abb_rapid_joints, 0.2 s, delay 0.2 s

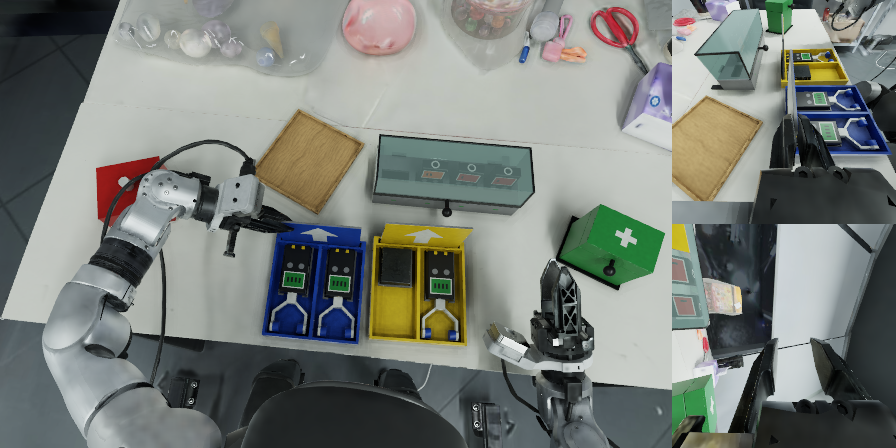R joints 13 -66 23 -20 -40 19 -62, 258 -224 185, 84 25 48, -52 7 85, 34. L joints -46 61 -42 26 -43 -7 -73, 300 121 89, 6 -87 -48, -100 -6 -2, 4. Camera 94 17 692, 34 5 -94, 15 -99 0
T_ROB_R: MoveAbsJ [12.8,-65.9,22.7,-20.1,-40.2,19.4,-61.5], vmax, fine, tool0;
T_ROB_R: g_MoveTo 34.2;
T_ROB_L: MoveAbsJ [-46.1,61.3,-41.6,25.6,-42.9,-7.2,-72.9], vmax, fine, tool0;
T_ROB_L: g_MoveTo 3.6;

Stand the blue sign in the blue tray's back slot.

T_ROB_R: g_MoveTo 34.9;
T_ROB_L: MoveAbsJ [-46.0,61.2,-41.9,25.7,-42.9,-6.8,-73.0], vmax, fine, tool0;
T_ROB_L: g_MoveTo 26.2;
